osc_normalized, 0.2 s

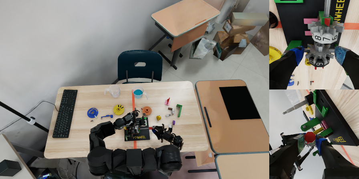R 249 -133 88, 58 73 -35, -50 -1 -87, 18. L 255 13 100, 0 -2 -100, -100 -2 0, 56. Camera -87 -10 1242, 50 0 -87, -3 -100 -2

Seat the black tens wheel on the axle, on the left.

[0.000, 0.000, 0.000, 0.000, 0.000, 0.000, 0.91, -0.010, 0.000, -0.015, 0.000, 0.000, 0.000, 0.08]
